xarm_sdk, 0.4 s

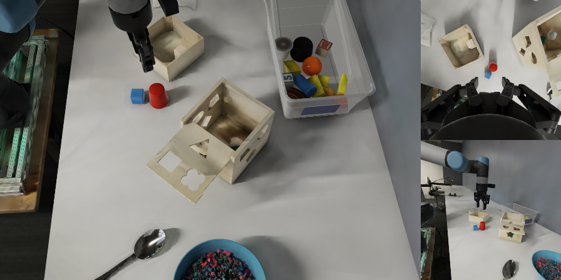R 427 -56 174, 0 0 -100, 34 -94 0, 60. Camera 542 -604 841, 2 45 -89, 100 -6 -1
arm.set_servo_cartesian([426.9, -55.7, 174.2, -179.9, -0.1, 19.9])
arm.set_gripper_position(599)

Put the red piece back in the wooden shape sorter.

arm.set_servo_cartesian([438.3, -62.5, 110.6, -179.9, 0.0, 10.3])
arm.set_gripper_position(597)
